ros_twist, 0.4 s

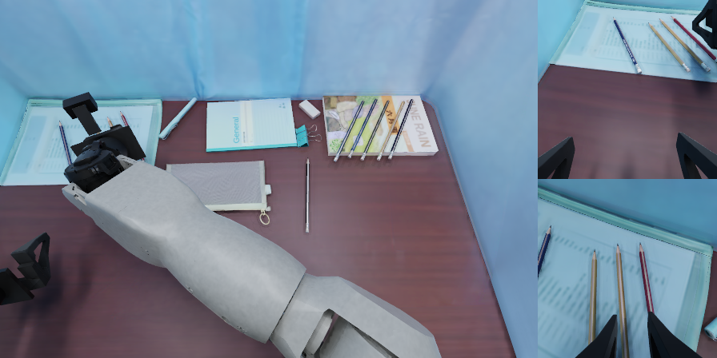R 580 249 62, 73 35 -59, 44 -90 0, 24. L 352 342 90, 85 15 -51, 17 -99 0, 79. Camera 250 -69 553, 43 -1 -90, -1 -100 0

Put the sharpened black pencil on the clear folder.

right_twist: {linear: {x: -0.036, y: -0.138, z: -0.005}, angular: {x: 0.04, y: -0.12, z: -0.16}}
right_gripper: {position: 0.025}
left_twist: {linear: {x: 0.000, y: 0.000, z: 0.000}, angular: {x: 0.00, y: 0.00, z: 0.00}}
left_gripper: {position: 0.080}
